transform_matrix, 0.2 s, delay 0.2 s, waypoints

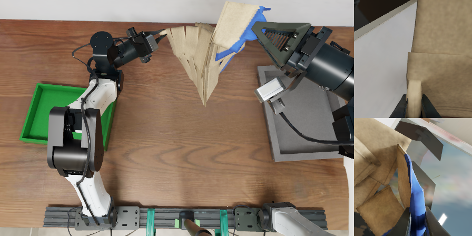R 313 -89 545, 57 82 0, -36 25 90, 11. L 520 89 259, 54 -84 3, -68 -46 -57, 12. Camera 43 51 885, 32 -2 -95, 1 -100 2
right matrix: -0.739 -0.362 0.568 0.313 0.508 0.254 0.823 -0.089 -0.442 0.897 -0.004 0.545; gripper: 0.011
left matrix: -0.496 -0.683 0.536 0.520 -0.283 -0.456 -0.844 0.089 0.821 -0.570 0.033 0.259; gripper: 0.012

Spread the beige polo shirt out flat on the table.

right matrix: -0.485 -0.237 0.842 0.325 0.752 0.378 0.539 -0.109 -0.446 0.895 -0.005 0.541; gripper: 0.000
left matrix: -0.431 -0.412 0.803 0.499 -0.526 -0.608 -0.595 0.138 0.733 -0.678 0.046 0.289; gripper: 0.000
